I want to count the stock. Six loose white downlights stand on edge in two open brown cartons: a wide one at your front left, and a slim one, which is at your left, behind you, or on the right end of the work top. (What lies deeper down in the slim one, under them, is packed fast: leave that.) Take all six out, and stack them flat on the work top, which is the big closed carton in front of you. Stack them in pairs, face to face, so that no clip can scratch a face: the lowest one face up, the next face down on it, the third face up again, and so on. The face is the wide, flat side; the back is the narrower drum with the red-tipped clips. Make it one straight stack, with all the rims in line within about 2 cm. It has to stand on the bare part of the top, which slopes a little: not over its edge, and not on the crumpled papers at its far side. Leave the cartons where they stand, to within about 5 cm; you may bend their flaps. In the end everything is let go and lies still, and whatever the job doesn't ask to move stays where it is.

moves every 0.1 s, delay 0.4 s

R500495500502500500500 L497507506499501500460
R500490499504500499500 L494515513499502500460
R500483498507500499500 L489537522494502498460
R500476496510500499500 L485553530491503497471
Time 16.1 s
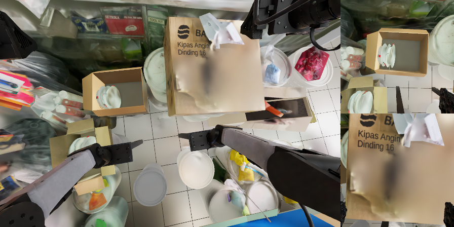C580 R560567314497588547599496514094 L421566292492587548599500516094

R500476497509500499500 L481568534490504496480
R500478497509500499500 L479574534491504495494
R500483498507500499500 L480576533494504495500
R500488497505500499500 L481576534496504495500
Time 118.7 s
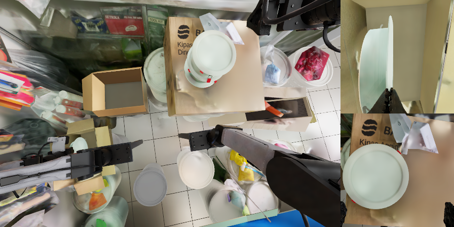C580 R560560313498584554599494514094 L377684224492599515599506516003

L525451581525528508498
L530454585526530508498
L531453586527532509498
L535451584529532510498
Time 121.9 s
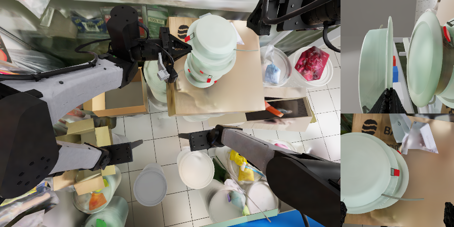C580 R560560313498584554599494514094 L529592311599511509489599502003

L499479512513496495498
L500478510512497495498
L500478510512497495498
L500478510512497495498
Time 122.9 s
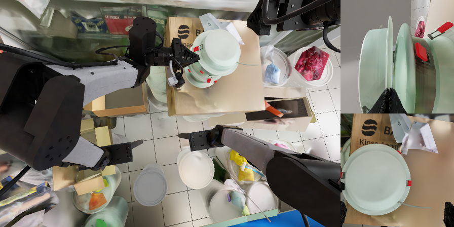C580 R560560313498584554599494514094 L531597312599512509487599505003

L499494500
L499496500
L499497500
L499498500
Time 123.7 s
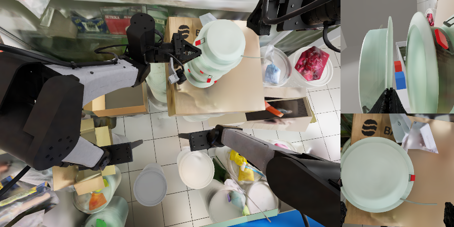C580 R560560313498584554599494514094 L532593314599508512491599513003

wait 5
L499502498
L499505497499500501498
L498510497497500501498
L497514496496500502498
L497518497495500502498
L497521497495500503498
L497521496495500503498
L498521496495500503498
L498521496494500502498
L498521496494500502498
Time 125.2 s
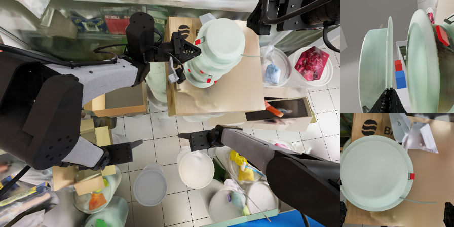C580 R560560313498584554599494514094 L531593314599508512491599513003

L498521496495500503498
L498521496495500503498
L499519496495500502498
L499515498496500502498
L500510499
L500504500
hold
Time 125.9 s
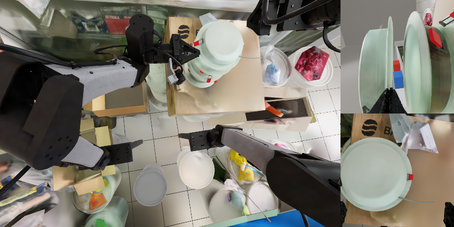C580 R560560313498584554599494514094 L531596313599510512489599510003

hold
L500500500500500500514
L500500500500500500508
L500500500500500500505
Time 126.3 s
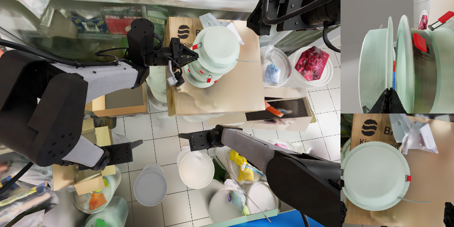C580 R560560313498584554599494514094 L531598313599511512488599508003

L499500500
L476496495500501500500
L454491490
L438480490503497499500
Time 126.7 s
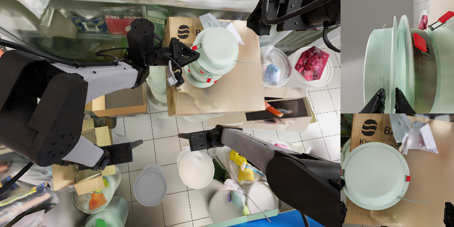C580 R560560313498584554599494514094 L531598313599511512488599508011

L437462490507493497500
L451460488508493497500
L462470487506494498500
L479485490502497500500
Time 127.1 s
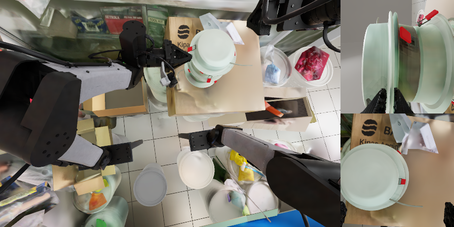C580 R560560313498584554599494514094 L518599314598511515488599506010

L491494492
L499499494
L500501494
L500501494
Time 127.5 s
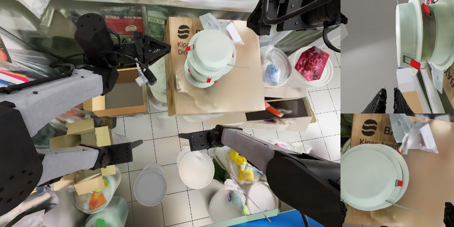C580 R560560313498584554599494514094 L504587312597505525490598516010

L500501494
L500501495
L500501497
L501502498
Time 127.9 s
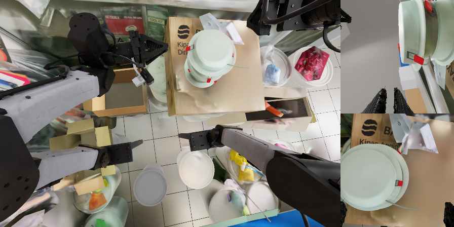C580 R560560313498584554599494514094 L503587311597506525490598516010

L501502499
hold
hold
hold
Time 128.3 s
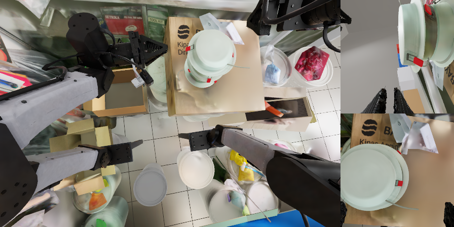C580 R560560313498584554599494514094 L503587311597507524490598514010

hold
L504499506501495499495
L508500513501490499495
L519505515500487499500
L530509515499485498500
L537515511497487498505
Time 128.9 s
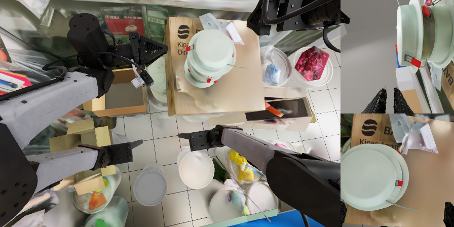C580 R560560313498584554599494514094 L503588310597507525489599513004

L539522511495488499505
L533520511495491499500
L528515509496494499500
L520506512499495498500
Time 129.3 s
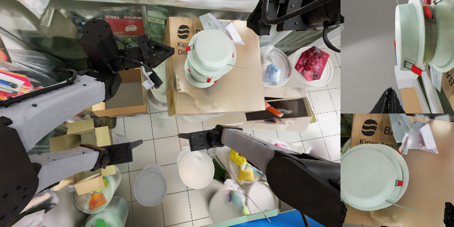C580 R560560313498584554599494514094 L512590310595508530488598512001

L515498515501496497500
L514492518503497496500
L514489518504498496500
L516489517504499496500
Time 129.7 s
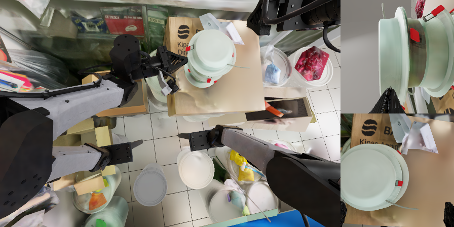C580 R560560313498584554599494514094 L522599308594514531484599505001

L516491515503499496500
L516492515503499496500
L516492514503499496500
L515492514503499496500
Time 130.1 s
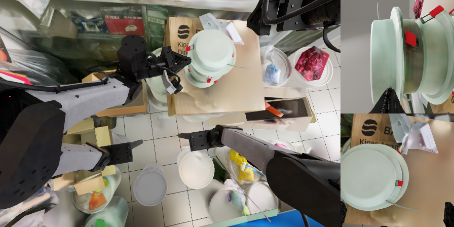C580 R560560313498584554599494514094 L525598310594514531484599505001

L514491514503499496500
L511492513503498496500
L509493512502498496500
L507493511502497496500
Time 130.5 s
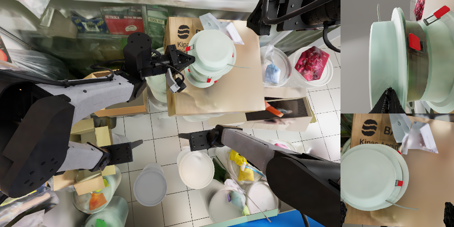C580 R560560313498584554599494514094 L528598311595513529485599506001

L507493511502497496500
L507493511502498496500
L507493511502498496500
L505494509502498497500
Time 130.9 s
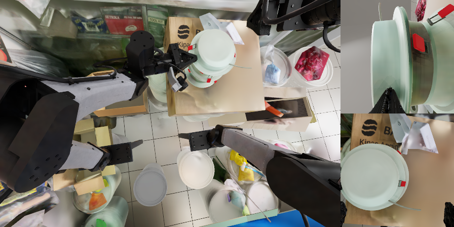C580 R560560313498584554599494514094 L529598312595513529485599506001

L503494506502498498500
L501495503
L500496502
hold
hold
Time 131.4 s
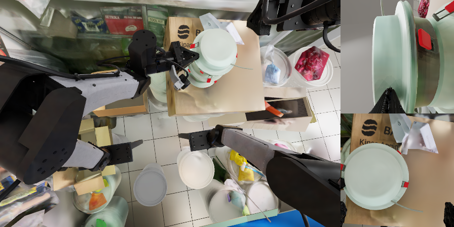C580 R560560313498584554599494514094 L531598314595510530487599507001

hold
hold
hold
hold
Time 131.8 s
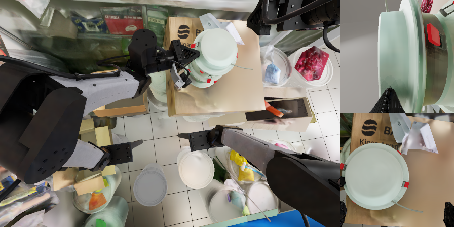C580 R560560313498584554599494514094 L531596315595509531488599508001

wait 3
L485499495500498500506
L471496491499495500506
L463495487499494500505
L460488488501493499500
L472487493502495499500
L484494494501497500500
L491499495
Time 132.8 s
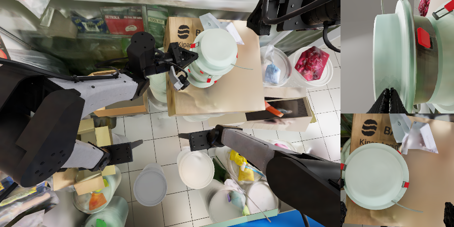C580 R560560313498584554599494514094 L525597312593510534487599506005

L492501495
L492501496
L493500496
L494499497
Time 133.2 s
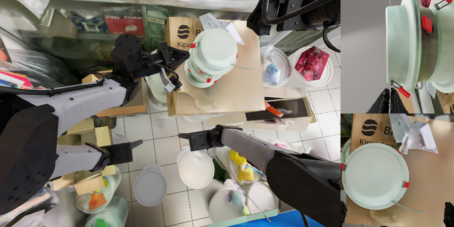C580 R560560313498584554599494514094 L522594312593509537488599508005

L495500499
L497502499
L499503500
L500503500
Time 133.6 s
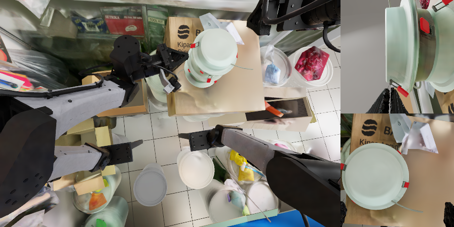C580 R560560313498584554599494514094 L520594311592508537488599508005

hold
hold
hold
hold
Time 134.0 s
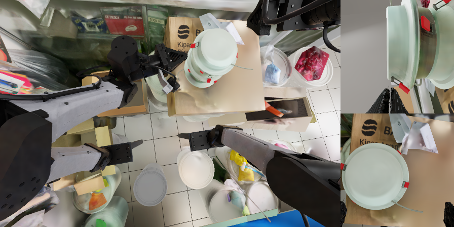C580 R560560313498584554599494514094 L520594311592509538487599508005

hold
hold
L486492496502497499540
L472484491504494498540
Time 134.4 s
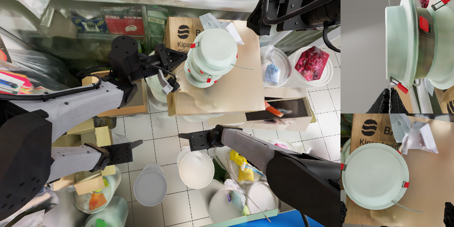C580 R560560313498584554599494514094 L520594310592509538487599507005

L465479488506492497540
L467476489507493497540
L481486494504496498540
L492495498502498499522
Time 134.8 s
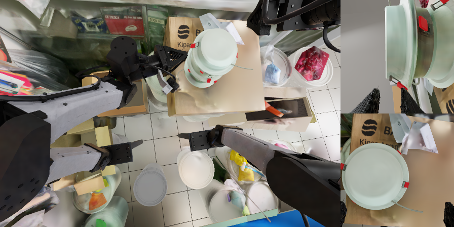C580 R560560313498584554599494514094 L516594309591509540487599507043

L499502499500500500507
L501503499
L501503499
L501503500
